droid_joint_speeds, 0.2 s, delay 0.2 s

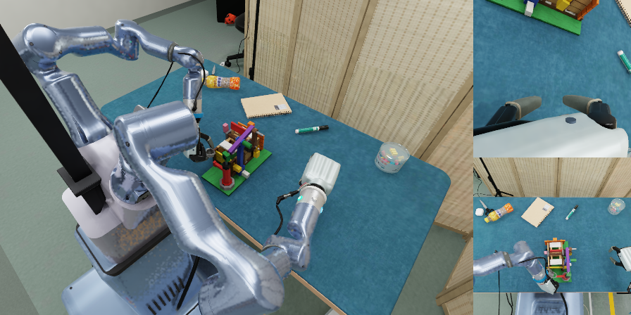R joints -11 -87 58 -82 -146 39 32, 378 -322 164, 29 50 -82, 89 18 42, 26, tips -6 72 133, -4 121 140, -12 86 85, -30 85 81, -49 91 78. L joints -73 -96 -53 -74 -110 74 -31, 277 -9 104, 58 -34 -74, -80 -11 -58, 29, tips -8 69 135, -6 122 142, 5 86 86, 23 87 81, 41 93 79. Camera -130 -521 780, 49 47 -73, 68 -73 0

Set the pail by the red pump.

[0.00, 0.00, 0.00, 0.00, 0.00, 0.00, 0.00, 0.70, 0.000, 0.000, 0.000, 0.000, 0.000, 0.000, 0.000, 0.000, 0.000, 0.000, 0.000, 0.000, 0.000, 0.000, 0.000, -0.01, -0.08, 0.03, 0.04, 0.04, -0.05, 0.00, 1.00, 0.000, 0.000, 0.000, 0.000, 0.000, 0.000, 0.000, 0.000, 0.000, 0.000, 0.000, 0.000, 0.000, 0.000, 0.000]
